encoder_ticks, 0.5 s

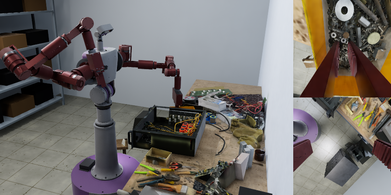R joints 80 26 -27 -108 125 113 2, 262 -470 413, 26 -1 -97, 64 -75 18, 92. L joints 5 67 2 -94 -85 87 -95, 499 198 29, 1 1 -100, 42 -91 0, 12. Camera 946 -1676 835, -32 88 -34, 94 34 0
2956,2339,1739,817,3471,3332,2076,92,2100,2805,2068,984,1079,3036,967,12

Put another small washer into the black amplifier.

2956,2339,1739,817,3471,3332,2076,91,2099,2807,2069,994,1076,3037,975,12
